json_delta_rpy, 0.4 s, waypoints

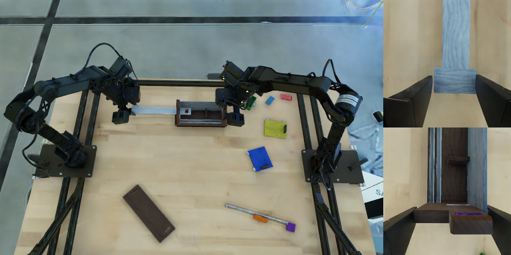R 194 -104 92, 2 33 -94, 100 2 3, 71. L 205 263 68, 1 -34 -94, -100 0 -1, 44. Camera -311 15 1023, 42 1 -91, 2 -100 0

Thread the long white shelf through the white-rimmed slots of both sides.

{"right": {"rotation": {"roll": 0.0, "pitch": -0.1, "yaw": 0.0}, "grip": 0.70}, "left": {"position": {"x": -0.2, "y": -38.7, "z": 0.7}, "rotation": {"roll": -0.4, "pitch": 0.3, "yaw": 0.0}, "grip": 0.38}}
